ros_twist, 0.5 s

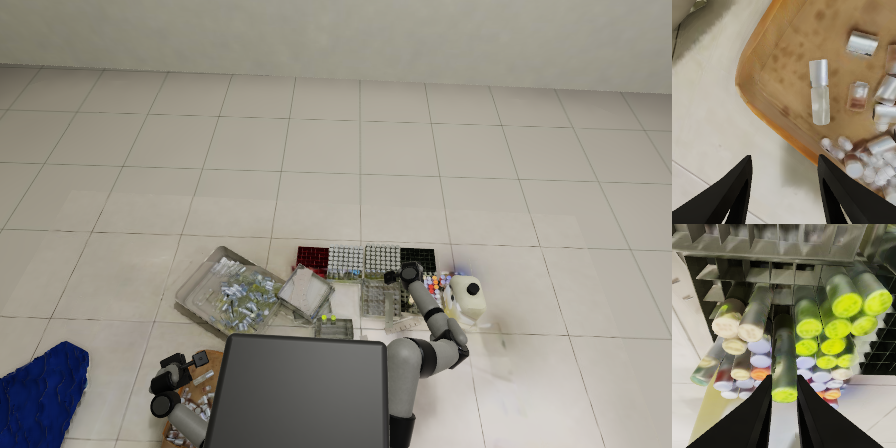R 504 -319 123, 1 -31 -95, 100 4 0, 16. L 141 485 123, 29 0 -96, -84 -49 -26, 45. Camera -159 -18 1471, 57 2 -82, 5 -100 2

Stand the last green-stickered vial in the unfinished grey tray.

right_twist: {linear: {x: -0.022, y: 0.039, z: 0.126}, angular: {x: 0.00, y: -0.01, z: 0.25}}
right_gripper: {position: 0.010}
left_twist: {linear: {x: 0.000, y: 0.000, z: 0.000}, angular: {x: 0.00, y: 0.00, z: 0.00}}
left_gripper: {position: 0.044}
